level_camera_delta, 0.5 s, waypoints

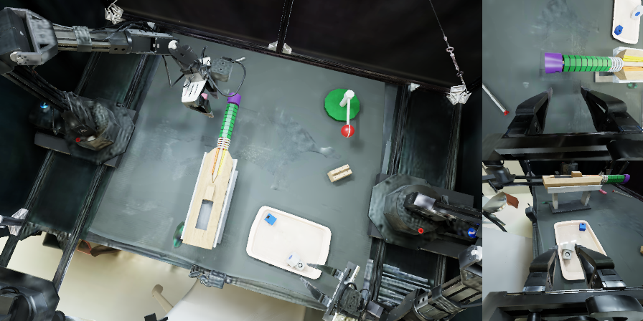R 169 847 -79, -79 40 46, 47 -7 88, 32. L -82 825 380, 41 86 -31, -20 -24 -95, 60. Camera 936, 0 97 25, 100 0 0

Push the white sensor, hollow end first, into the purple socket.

R491479508476523466513 L500535499490484468501
